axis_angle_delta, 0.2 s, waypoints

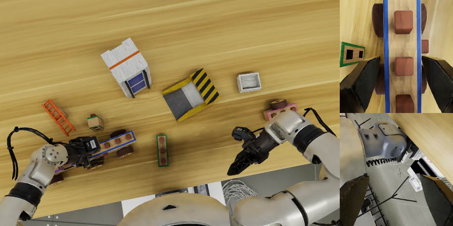R 103 -176 138, -44 69 -57, 30 -49 -82, 63. L 218 182 71, 6 -48 -87, -98 -19 3, 51. Camera 126 -11 894, 19 -4 -98, -18 -98 0

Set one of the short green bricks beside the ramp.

right position: 0.0 0.0 0.0; rotation: 0.38 0.10 0.92 0.4; gripper: 6.5
left position: 0.1 0.3 3.8; rotation: 0.41 -0.56 0.72 0.3; gripper: 5.1
